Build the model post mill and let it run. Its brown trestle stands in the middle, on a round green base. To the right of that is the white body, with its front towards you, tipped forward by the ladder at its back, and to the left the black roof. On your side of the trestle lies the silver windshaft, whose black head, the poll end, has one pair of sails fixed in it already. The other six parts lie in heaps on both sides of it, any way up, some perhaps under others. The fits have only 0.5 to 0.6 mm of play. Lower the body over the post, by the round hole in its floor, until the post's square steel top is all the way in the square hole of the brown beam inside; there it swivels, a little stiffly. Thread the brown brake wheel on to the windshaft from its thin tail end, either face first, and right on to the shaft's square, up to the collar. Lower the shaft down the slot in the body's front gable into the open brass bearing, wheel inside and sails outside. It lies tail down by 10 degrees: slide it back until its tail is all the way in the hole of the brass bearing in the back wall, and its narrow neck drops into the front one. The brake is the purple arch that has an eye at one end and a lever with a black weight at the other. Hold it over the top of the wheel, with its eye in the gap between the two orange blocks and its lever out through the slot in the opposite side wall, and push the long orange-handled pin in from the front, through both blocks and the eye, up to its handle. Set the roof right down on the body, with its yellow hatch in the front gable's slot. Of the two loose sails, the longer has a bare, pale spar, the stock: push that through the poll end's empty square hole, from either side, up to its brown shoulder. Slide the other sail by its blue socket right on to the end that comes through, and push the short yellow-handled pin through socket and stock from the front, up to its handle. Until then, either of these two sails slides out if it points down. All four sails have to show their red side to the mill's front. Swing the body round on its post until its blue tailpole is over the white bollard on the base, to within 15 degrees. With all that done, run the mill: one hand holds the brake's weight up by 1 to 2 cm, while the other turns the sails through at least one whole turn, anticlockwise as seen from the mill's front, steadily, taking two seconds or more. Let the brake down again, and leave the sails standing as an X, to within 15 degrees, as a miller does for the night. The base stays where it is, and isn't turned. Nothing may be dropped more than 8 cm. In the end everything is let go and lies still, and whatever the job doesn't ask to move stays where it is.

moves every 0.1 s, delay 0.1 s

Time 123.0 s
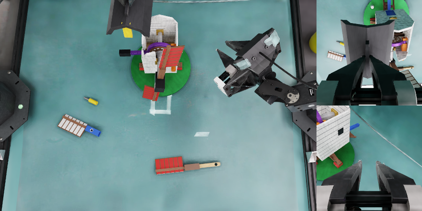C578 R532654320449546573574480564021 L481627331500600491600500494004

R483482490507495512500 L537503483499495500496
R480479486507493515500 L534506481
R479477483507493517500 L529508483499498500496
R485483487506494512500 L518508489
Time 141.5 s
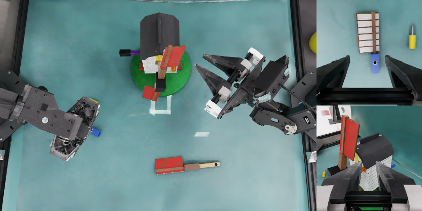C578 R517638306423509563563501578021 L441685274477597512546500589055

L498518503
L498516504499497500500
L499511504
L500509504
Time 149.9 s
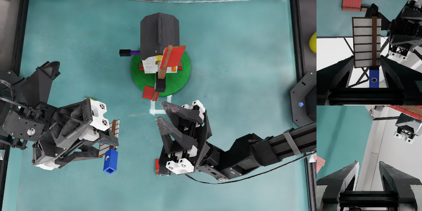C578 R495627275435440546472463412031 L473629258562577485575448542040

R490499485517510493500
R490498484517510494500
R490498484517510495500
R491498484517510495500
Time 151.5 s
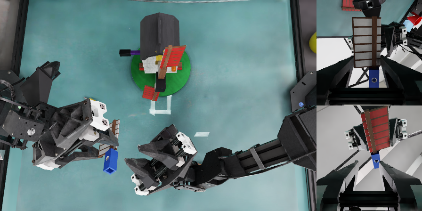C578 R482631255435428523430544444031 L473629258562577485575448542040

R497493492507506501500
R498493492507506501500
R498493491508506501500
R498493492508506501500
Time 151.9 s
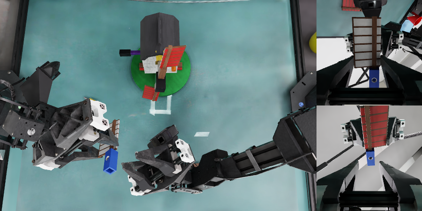C578 R481631253436426520427551454031 L473629258562577485575448542040

R499493495505503501500
R500493497
R500493499
R500493500
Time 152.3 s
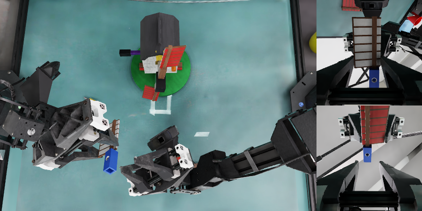C578 R481631251436425518426553458031 L473629258562577485575448542040

R500493500
R500493500
R500494500
R501494501
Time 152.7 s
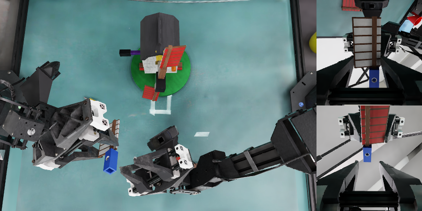C578 R481631251436425518426553458031 L473629258562577485575448542040

R501495501
R501496501
R501496501
R501496501
R501496500
R500498500
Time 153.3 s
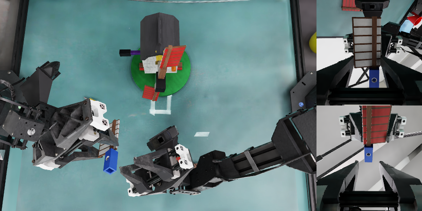C578 R481630251437425519426552458031 L473629258562577485575448542040

hold
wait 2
R496495502
R492490504
R488483504499499500500
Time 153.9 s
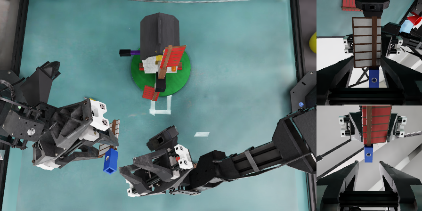C578 R480629251436425518426552458031 L473629258562577485575448542040

R484480508
R484479509499500499500
R485481508
R490488505
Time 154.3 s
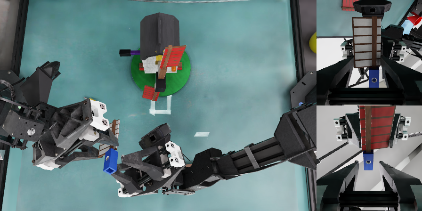C578 R475622252435426519427553456031 L473629258562577485575448542040

R495494504
R498498503
R498498504
R498498504
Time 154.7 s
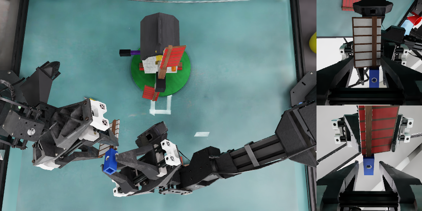C578 R474621252435426518427553456031 L473629258562577485575448542040

R499498503
R499499503
R499499502
hold
hold
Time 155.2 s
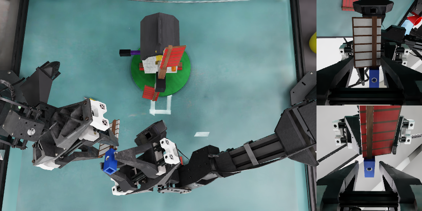C578 R474621253436426519427553457031 L473629258562577485575448542040

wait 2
R500500500499500500469
R500500500499500500469
R500501499500500500482
R501501500500500500485
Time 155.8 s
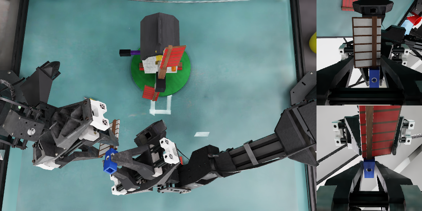C578 R473621253436426519427553457016 L473629258562577485574448542040

R500501499500500500485
R500501499500500500485
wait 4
L500500499500500500514
L500499499500500500513
L500500499500500500511
hold
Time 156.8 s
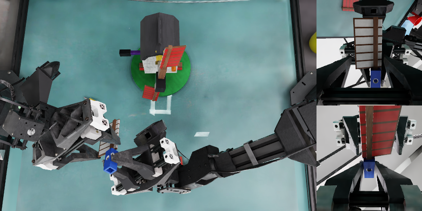C578 R474620253436426519426552457016 L473629258562577485575448542051

hold
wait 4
L494492501
L488485503
L483477504
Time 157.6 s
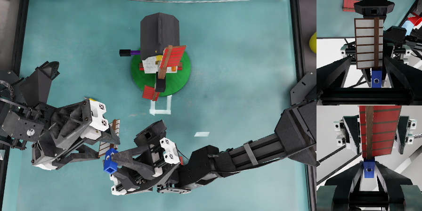C578 R474620253436426519426552457016 L472628258561578486575449542051

L482472505
L489478504
L495485502
L499491500
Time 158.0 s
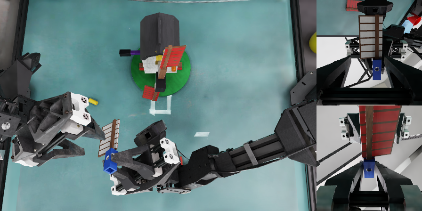C578 R474620253436426519426552457016 L467623260561578486575449542051

L500492500
L500492500
L500492500
L500495500
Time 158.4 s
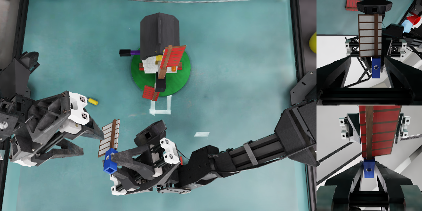C578 R474620253436426519426552457016 L467622260561578486575449542051

L500497500
L501498500
hold
hold
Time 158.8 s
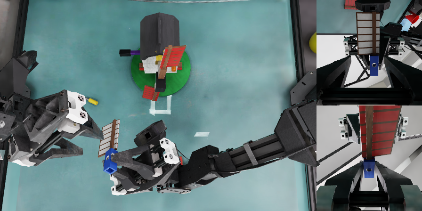C578 R474620253436426519427552457016 L467621259562577485574448542051

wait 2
R503500503496499500490
R507500503493498501490
R512498508487497502490
R517495510483495503490
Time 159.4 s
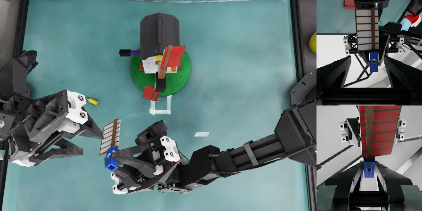C578 R475623255435428523428549452016 L467621259562577485574448542051

R522491513480495504490
R525488515478495505490
R525490516477496506490
R525493516477496506490
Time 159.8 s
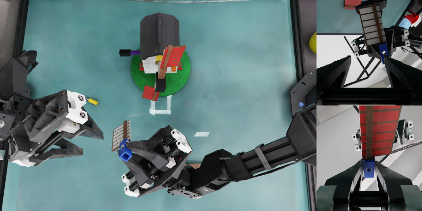C578 R481622260436433537430532437015 L467621259562577485574448542051

R526495516477496506490
R526495517477497507490
R527495517477497507490
R527497517477498507490
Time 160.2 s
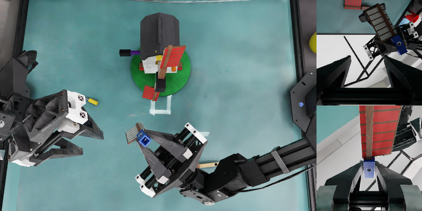C578 R489623265438441552431509428015 L467621259562577485574448542051

R526499518478498508490
R526499519478499509490
R526500521478500509490
R526500521478500509490
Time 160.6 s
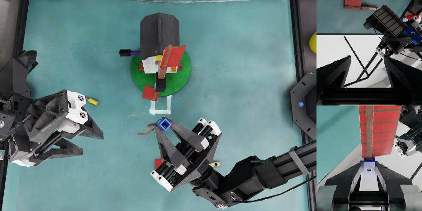C578 R498624272442451566433483428015 L467621259562577485574448542051

R526501520478501510490
R525501521478501511490
R524502521479502512490
R524502521480503512490
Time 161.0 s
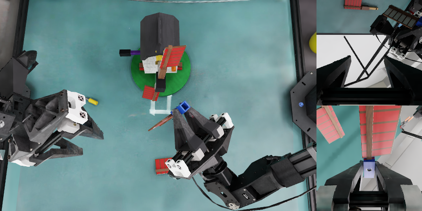C578 R506625279449463578436457437015 L467621259562577485574448542051

R524504520480503512490 L505504501504502499500
R524505519480503512490 L511508501507504499500
R523506517479504512490 L519512502513507497496
R523507516479504512490 L525516503517509497500
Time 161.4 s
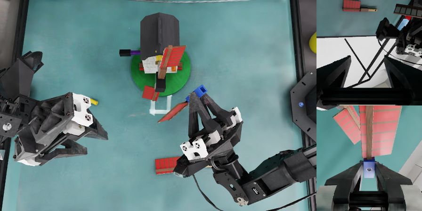C578 R514627287457477587440435453015 L471624260562577489575445535050

R522509515480503513490 L528517503519511496494
R522510514481503513490 L528517501519512496500
R521511512481504512490 L527517501519512496494
R520512510480504512490 L526517500519513497500
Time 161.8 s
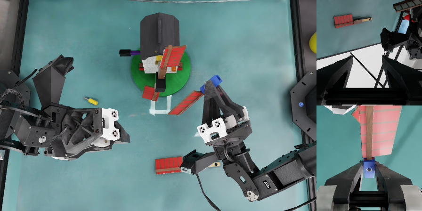C578 R521630292464493593450417474015 L480631261564577498576436512043

R519513508480504513490 L525518499519513497494
R519514507481505513490 L524517499519513497500
R518514506481505513490 L523518497519514498495
R517514504481505513490 L522518497519515498500
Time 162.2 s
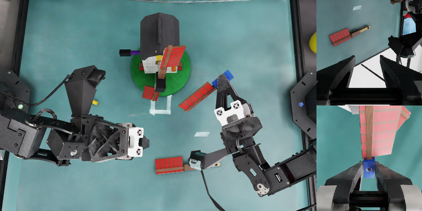C578 R528635295470510595463407498015 L489639261566575505575435485037

R516515503481505513490 L522518496519515498500
R516515501481505513490 L521518496518515498500
R515516500481506513490 L520518494518515498500
R514516498481506513490 L520519495518515499500
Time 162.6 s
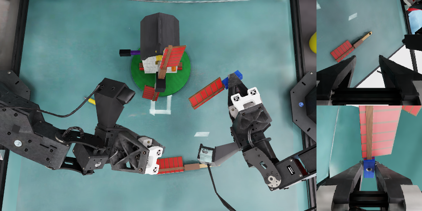C578 R533639296473525593476405519015 L496646260567574509571440462035

R513515497481506513490 L519519494518516499500
R513515496481506512490 L517519493517516499500
R512515494481507512490 L516519493517516499500
R511515493481508512490 L516519492517517500500
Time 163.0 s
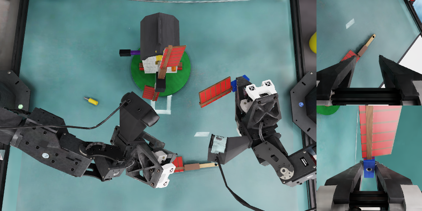C578 R538645295475544586495411544015 L503656258569572511560452436035

R510514491481508512490 L515521492517517500500
R509513491481508512490 L514521491516517500500
R508513490482508512490 L512522490516517500500
R507512488482508512490 L512521490516517500500
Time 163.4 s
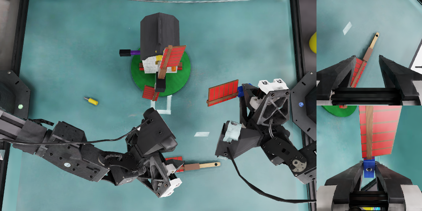C578 R542649292475559577512424563015 L508666255569571512546468417035

R506512487482508511490 L511522489515518500500
R505511486481508511490 L510522489515518501500
R504509485481508511490 L509523490515518501500
R504508483481509511490 L507524489514518501500
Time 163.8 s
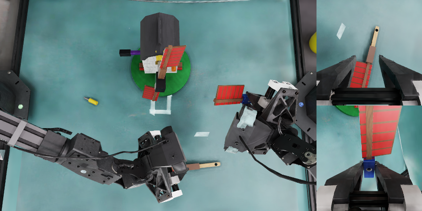C578 R544652287472572564529442577015 L512677252570571510528486405035

R503507482481509510490 L506521490513516501500
R502506482481509510490 L505517490511514500500
R501505481480509510490 L503506493506509499500
R501503481481508509490 L501498496503505499500
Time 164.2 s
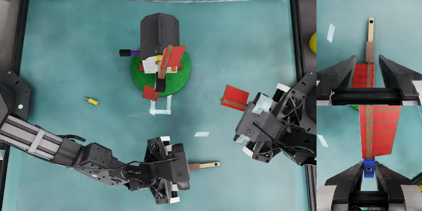C578 R545653282469580551542463583015 L513685250569572508514498401035

R500503487487505506490 L501493498
R499502488489505505490 L501492499
R499501488489506505490 L501493499
R499501489490505505490 L501491499
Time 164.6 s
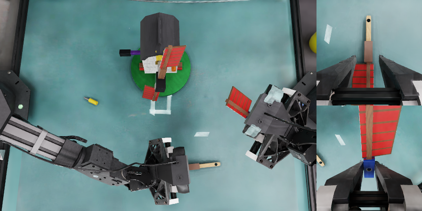C578 R545653276465585538551483584015 L513686249569572507511500401035

R498501490492504504490 L500493499
R498501491492504503490 L500493499
R499501491492504503490 L501493499
R499500490491504503490 L501493500
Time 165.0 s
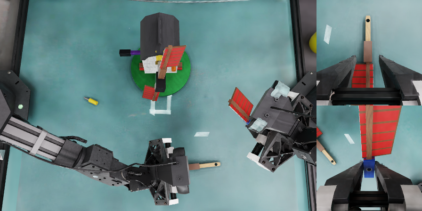C578 R545652274462587531555494583015 L513685249569572507510500401035

R498500492493503503490 L500495500
R498502495496502501490 L500496500
R498503498
R498503499
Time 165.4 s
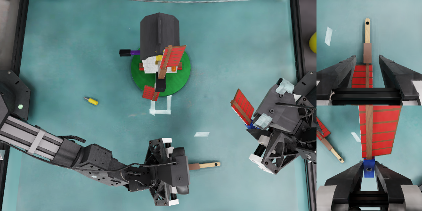C578 R545652272461588527557500582015 L513684249570571507510499401035

R498503499
R498503499
R498502500
hold
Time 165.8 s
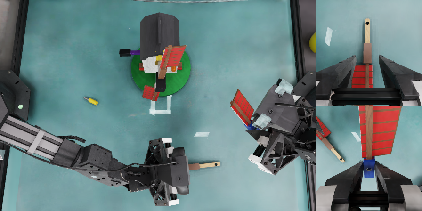C578 R545652272461588527557500582015 L513684249570571507510499401035

hold
hold
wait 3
L504507501
L508512503
